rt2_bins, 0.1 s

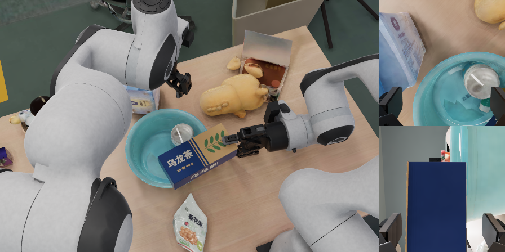R 308 -174 104, 13 99 0, -2 0 -100, 73. L 467 -68 217, 2 -2 -100, -73 -68 0, 80. Camera -88 71 1219, 39 -15 -91, -35 -94 0

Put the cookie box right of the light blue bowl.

0 128 128 128 128 128 128 37 122 126 125 129 129 123 15
